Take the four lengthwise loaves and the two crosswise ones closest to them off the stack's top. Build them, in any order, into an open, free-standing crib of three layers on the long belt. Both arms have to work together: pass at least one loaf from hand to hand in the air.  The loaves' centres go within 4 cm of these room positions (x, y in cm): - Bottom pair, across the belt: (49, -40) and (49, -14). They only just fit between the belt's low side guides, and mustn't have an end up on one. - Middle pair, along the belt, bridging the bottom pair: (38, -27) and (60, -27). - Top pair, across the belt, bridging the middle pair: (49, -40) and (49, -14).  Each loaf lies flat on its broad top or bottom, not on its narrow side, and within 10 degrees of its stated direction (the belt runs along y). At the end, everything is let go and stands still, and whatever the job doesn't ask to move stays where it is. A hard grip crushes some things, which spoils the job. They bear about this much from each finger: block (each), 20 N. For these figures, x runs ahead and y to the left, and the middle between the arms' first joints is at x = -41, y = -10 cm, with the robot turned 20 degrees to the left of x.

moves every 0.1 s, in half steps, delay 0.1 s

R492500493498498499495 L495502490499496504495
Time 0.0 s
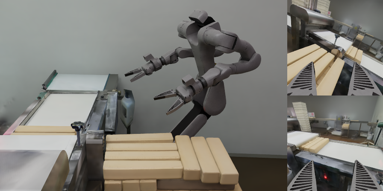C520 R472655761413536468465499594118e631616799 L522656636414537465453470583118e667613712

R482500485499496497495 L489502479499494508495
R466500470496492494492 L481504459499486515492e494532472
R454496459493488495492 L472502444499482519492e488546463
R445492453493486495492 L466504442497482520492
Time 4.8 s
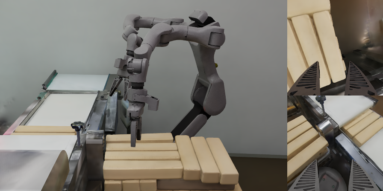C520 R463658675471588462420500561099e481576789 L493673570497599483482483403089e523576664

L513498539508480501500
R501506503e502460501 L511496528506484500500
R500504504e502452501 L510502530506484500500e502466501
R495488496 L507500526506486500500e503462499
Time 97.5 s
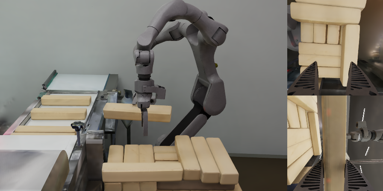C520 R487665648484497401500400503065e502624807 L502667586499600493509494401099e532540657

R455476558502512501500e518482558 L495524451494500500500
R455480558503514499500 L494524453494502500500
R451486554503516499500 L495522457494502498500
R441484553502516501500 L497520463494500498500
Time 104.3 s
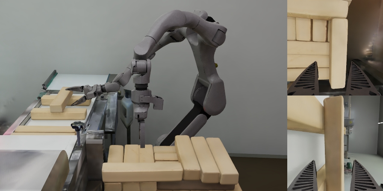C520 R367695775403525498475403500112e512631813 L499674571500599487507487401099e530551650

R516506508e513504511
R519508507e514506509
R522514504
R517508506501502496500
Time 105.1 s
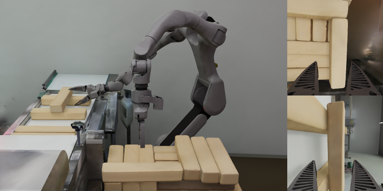C520 R372695775404527498473404499112e515630818 L499674571500599487507487401099e530551650

R509504505
R507504505
R504504506
R502502505
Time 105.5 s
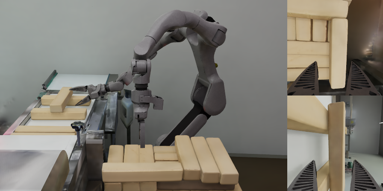C520 R373695775404527498473404499112e515630818 L499674571500599487507487401099e530551650

R502502505
hold
hold
hold
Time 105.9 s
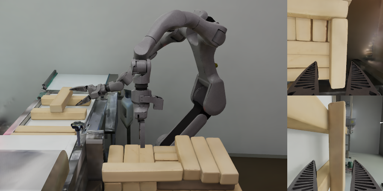C520 R373695776404527499473404499112e515630818 L499674571500599487507487401099e530552650

hold
R500502496500500494460 L501510496
R499504491500500489460 L501520492498500499500
R495504485499498487460 L502544484
R496508481499498485460 L500564478497500501500
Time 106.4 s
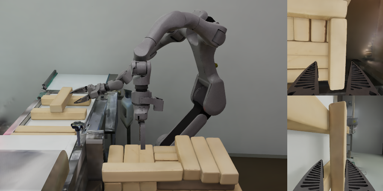C520 R373696775405532499468405500064e514629819 L499676569500599485507485401099e530554649

R496504483501500487460 L502564479
R496502483501500487473 L503566480498500499500
R498506482499500485488 L502570477e494576487
R496504481501500485500 L503570480498500499500e497578490
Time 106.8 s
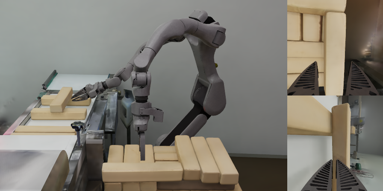C520 R373698772409541499459409500007e511626818 L499688564500599483508483402099e529564646

R494500489501498492500 L503564493
R490498488500498496500 L501554498
R479500492 L503540499
R467500492 L502532501
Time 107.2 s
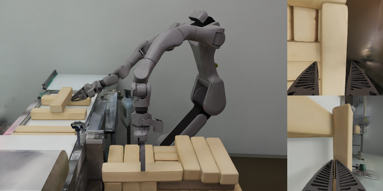C520 R371699771412547499453412500004e508625817 L500699562501598482507482402099e529575644

R460498491 L499518504
R461500489 L499508508
R461498489 L498502516
R461498489 L494500528
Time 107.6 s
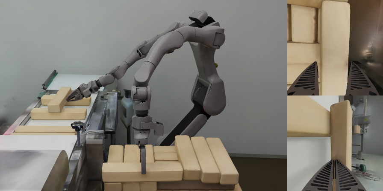C520 R364699771412547499453412500004e506625812 L501702562501598482508482402099e529577644

R461498489 L491500535502500501500
R461498489 L489500541504500500500
R461500489 L490498543506500500500
R461498489 L494500545506500502500
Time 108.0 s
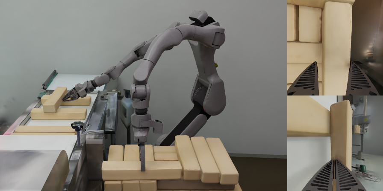C520 R356699771412547499453412500004e503625805 L500702568501599483507483402100e528573647

R462498488 L494500545506500502500
R460498487 L491498546
R464498486 L490498543506500502500
R471498487 L490500543e493492525
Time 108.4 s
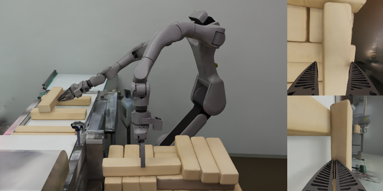C520 R348699771412547499453412500004e500625796 L499701576501599486508486401100e526569650

R490490488 L490500543506500502500e492494527
R509484488 L491500546506502500500
R520476499 L492500538
R525476507 L494500532
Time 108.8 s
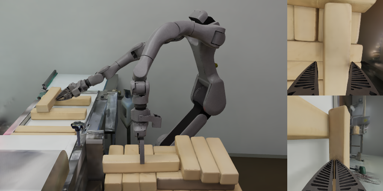C520 R347696769411546498454411500004e499625795 L498701583501599489508489401101e525567654

R523478507 L495500524
R519484507e511500532 L495500519504500501500
R516488504e511504521 L494502517
R516498504 L494502515
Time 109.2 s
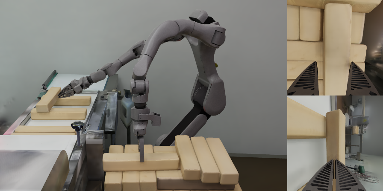C520 R351691769411546498454411500004e500623803 L498701587501599490508490401101e525565656

R512498502 L496502516
R507494503 L496502511
R508494501 L495502507
R508494501 L495502507
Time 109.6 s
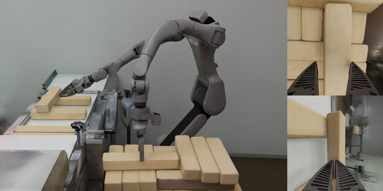C520 R353690770412547498453412500004e501623806 L498701588501600490508490401101e525564657

R508494501 L495502507
R506494502 L495502507
R504498501 L498502506
L499502504
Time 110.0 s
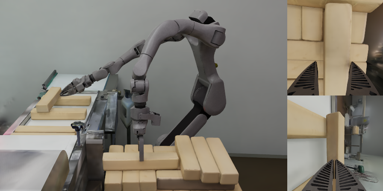C520 R354688770412547498453412499004e502622808 L498701588501600491508491401101e525565657

hold
hold
R506492500 L499492497503500499500
R513482501 L500484494504500500500
R526468495 L505482481508502501500
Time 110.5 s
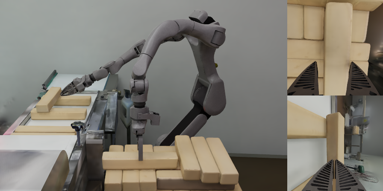C520 R355687770412547498453412499004e502622810 L497700590500600493508493401101e525565656

R538460491500498500500 L507482475513502501500
R546464475500492500540 L506498479508500501500
R550474464500490500540 L508512484
R548480458500490500540 L509516488
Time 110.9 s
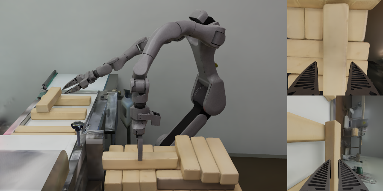C520 R363680765412547495453411498031e504619817 L497698587499600500507500400101e526567651

R547482456502488501540 L505512491501500498495
R548482454502488501540 L505508493501500498495
R553486452501488498527 L508502490499498497492
R553486452501486498512 L510500491497498497492
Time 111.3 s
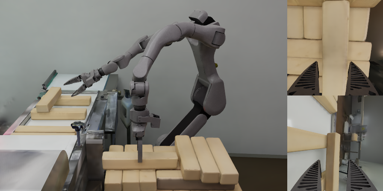C520 R372675755412546488454411495088e506617821 L496701587499600501507501400094e527569650

R548486452502488501500 L510498491498500499492
R548486452502488501500e513504511 L507498492498500499492
R552486449500486500500 L504498491498500499492
R552490453500488500500 L505498493498500499492
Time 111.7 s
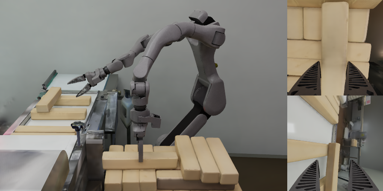C520 R382671745413546480455411490094e507616824 L497701587499600501507501400082e527569650

R550486453500488500500 L505498493498500499495
R552488449501488498500 L504500495498500499492
R548486452502488501500 L501500496500500500495e504492491
R545480449501488503500 L501498498500500500495e504490491
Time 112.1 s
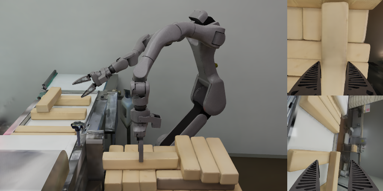C520 R393669735416546473456411487094e509616826 L497700587499600500507500400081e527569650

R548480448500488500500 L501496498500498500506
R547480449500488500500 L500494500
R547480449500486500500 L497486503
R550480448500486500500 L497476503
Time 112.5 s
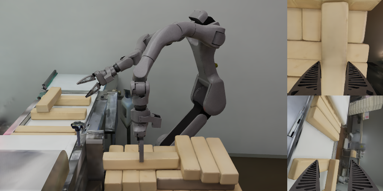C520 R402665725418546466457411483094e509615826 L498700586500600500507500400081e527568649

R547480449499488502500e503508497 L497472501
R549484450499486504500e507512498 L499470502
R557492447497484501500 L499468502
R557494447498484499500 L497468503
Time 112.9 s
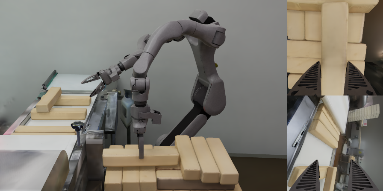C520 R412661715421544458461410480094e509616827 L498695586500600500507500400081e527564650

R558494449497482501500 L497468501
R559492447496480505500 L499468502
R557496451496482505500 L499468502
R559500452494480504500 L497468503
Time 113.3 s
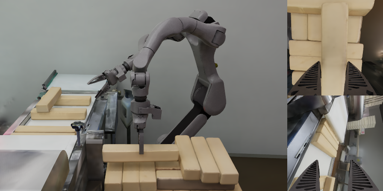C520 R423659705425542448465409477094e511616828 L498689586500600500507500400081e528560651

R562500451493478506500 L497468503
R562506455494478504500 L499468504
R564508456492478505500 L500470511e509464499
R566508457491476507500e530510518 L501472520502502501500e510462502
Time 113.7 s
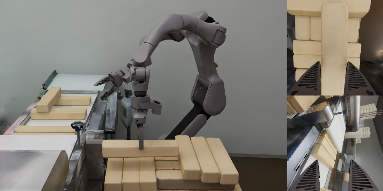C520 R434658696432536436472407477094e514616831 L498683587500600500507500400081e528556652

R564514460492476505500e528512515 L500472522504502501500
R566520463492476505500 L500480528504504500500
R563518464490474509500 L497486537504506501500
R566520463490472509500 L496490544506506502500
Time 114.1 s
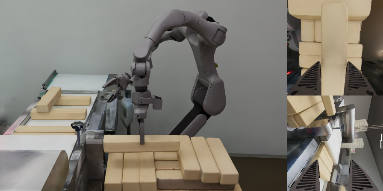C520 R446659687443527423481404480094e518618833 L499679591500600502506502400081e529550653

R565520465489474506500 L497490542506504502500
R566520463489474506500 L499492542506504500500
R569520460489474506500 L498492544504506500500
R567520459489476506500 L498492544504506501500
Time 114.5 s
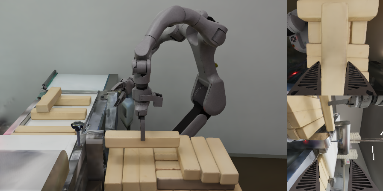C520 R459662680456517412490402485094e520620833 L500677599500600506504506400081e530545656

R565522458489478506500e508534479 L499490542506506502500
R566526457490478505500 L497490542506504502500
R565526458490478503500 L497490542506506500500
R564526456490480503500 L498492544506506500500
